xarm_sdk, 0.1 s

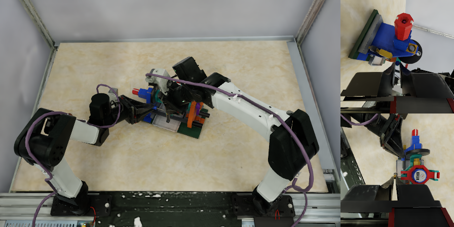R 286 7 166, 19 67 -72, 94 -33 -6, 7. L 334 78 103, 61 -74 -28, 31 -11 94, 12. Camera -167 -35 953, 49 4 -87, 1 -100 -4
right.set_servo_cartesian([286.0, 6.6, 166.0, -175.1, -43.5, 67.4])
right.set_gripper_position(69)
left.set_servo_cartesian([334.5, 78.1, 102.7, 106.6, 9.5, 42.1])
left.set_gripper_position(122)

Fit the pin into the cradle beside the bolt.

right.set_servo_cartesian([294.2, 5.3, 172.2, -175.8, -43.5, 67.4])
right.set_gripper_position(0)
left.set_servo_cartesian([334.5, 78.1, 102.6, 106.7, 9.6, 42.1])
left.set_gripper_position(0)
